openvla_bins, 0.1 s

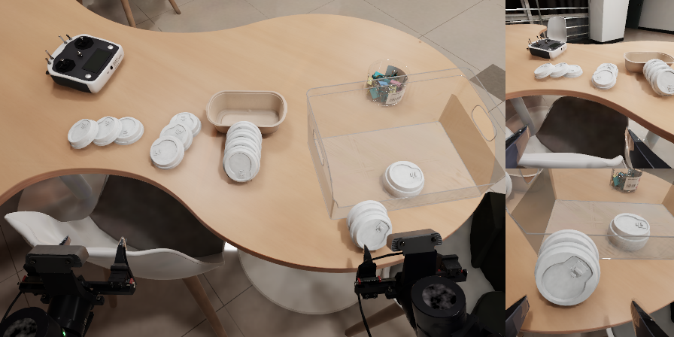R 245 143 658, -5 -50 86, 99 -10 0, 88. L -263 127 624, 2 -72 70, 100 2 -1, 88. Camera 699, -5 -56 -83

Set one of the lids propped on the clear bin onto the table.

126 129 129 127 128 128 255 128 128 128 128 128 128 255
